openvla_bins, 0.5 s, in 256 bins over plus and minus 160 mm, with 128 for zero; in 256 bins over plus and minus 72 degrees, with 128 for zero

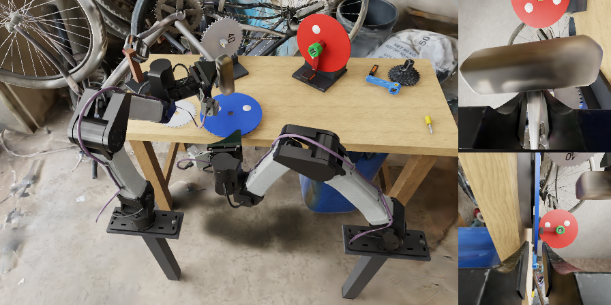R 23 -51 1022, -2 -78 63, -6 -62 -78, 19. L -35 -254 1008, 91 -35 23, -1 52 85, 21. Camera 1332, -6 -62 -78

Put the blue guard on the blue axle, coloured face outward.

129 126 129 128 128 128 0 130 129 127 128 127 127 0
